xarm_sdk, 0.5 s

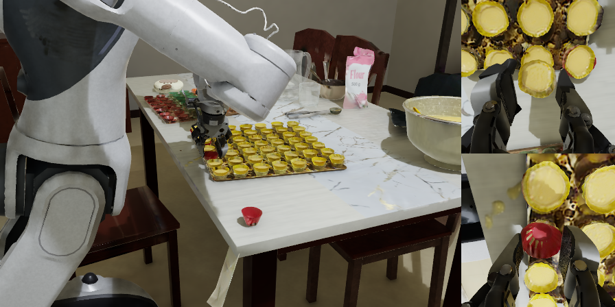R 271 65 33, 2 34 -94, 100 -7 0, 38. L 349 272 79, -4 -34 -94, -99 12 0, 37. Camera -46 -941 450, 32 87 -37, 94 -35 0
right.set_servo_cartesian([271.2, 64.9, 33.1, -179.8, -20.0, 85.8])
right.set_gripper_position(270)
left.set_servo_cartesian([349.5, 272.0, 78.8, 179.8, -19.8, -96.8])
left.set_gripper_position(259)

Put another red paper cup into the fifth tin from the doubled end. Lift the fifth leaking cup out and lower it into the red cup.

right.set_servo_cartesian([271.1, 64.9, 32.9, -179.8, -20.0, 86.3])
right.set_gripper_position(375)
left.set_servo_cartesian([349.8, 272.2, 78.7, 179.8, -19.8, -96.8])
left.set_gripper_position(237)
